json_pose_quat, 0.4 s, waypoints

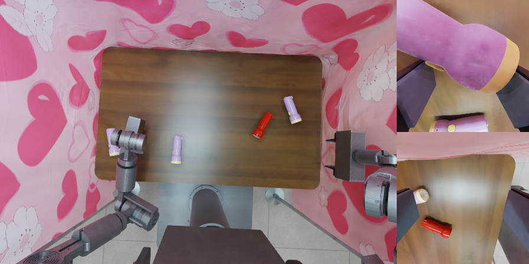R 318 -416 204, 1 -2 -100, -100 1 -1, 82. L 340 303 64, 0 0 -100, 98 -20 0, 55. Camera 333 58 1068, 5 0 -100, 5 -100 0
{"right": {"position": [0.318, -0.416, 0.204], "rotation": [0.004, 0.705, -0.709, 0.009], "gripper": 0.082}, "left": {"position": [0.340, 0.303, 0.064], "rotation": [0.003, 0.775, 0.632, 0.000], "gripper": 0.055}}

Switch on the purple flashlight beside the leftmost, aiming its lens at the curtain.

{"right": {"rotation": [0.004, 0.705, -0.709, 0.010]}, "left": {"position": [0.340, 0.303, 0.062], "rotation": [-0.002, 0.778, 0.628, 0.002], "gripper": 0.049}}
